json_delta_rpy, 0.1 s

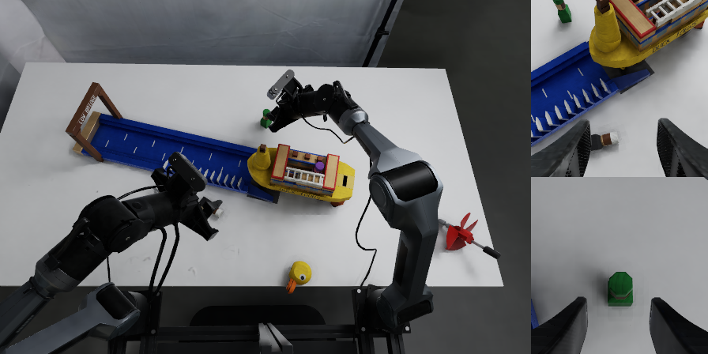R 499 -50 109, 40 50 -77, 78 -63 0, 42. L 206 103 241, 45 -45 -77, -74 -68 -4, 46. Camera -6 2 851, 38 -2 -92, -1 -100 2

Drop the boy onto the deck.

{"right": {"grip": 0.43}}
